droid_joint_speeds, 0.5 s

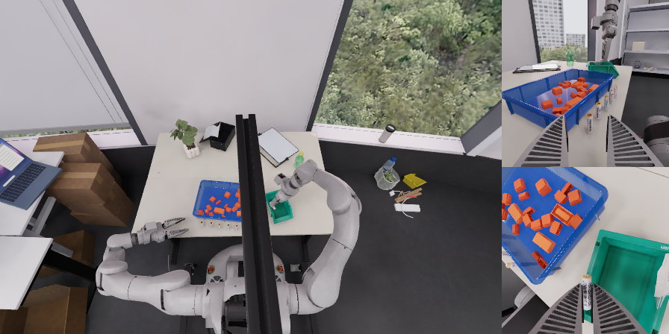R joints 48 -31 -148 -79 117 -48 27, 526 -154 112, -2 35 -94, 55 -78 -30, 12. L joints 31 80 98 -60 -93 -53 -78, 412 342 97, 40 -88 -27, -91 -41 0, 59. Camera -92 4 1378, 57 -2 -82, -1 -100 2

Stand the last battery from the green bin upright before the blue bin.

[0.04, -0.77, -0.07, -0.71, -0.46, 0.76, -0.06, 0.96, 0.00, 0.00, 0.00, 0.00, 0.00, 0.00, 0.00, 0.50]
